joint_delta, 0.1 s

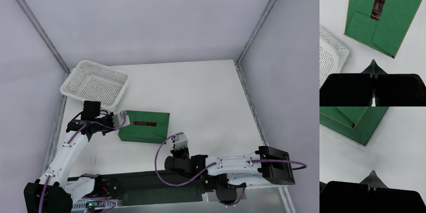R joints 79 72 31 -20 46 53, 146 -83 56, 76 20 -62, 25 -97 -2, 0. L joints -11 68 52 -43 28 66, 272 206 138, 35 -54 -76, -94 -19 -30, 0. Camera -85 13 959, 48 -3 -88, -6 -100 0

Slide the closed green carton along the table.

R502500504488545509500 L640495461444680654500
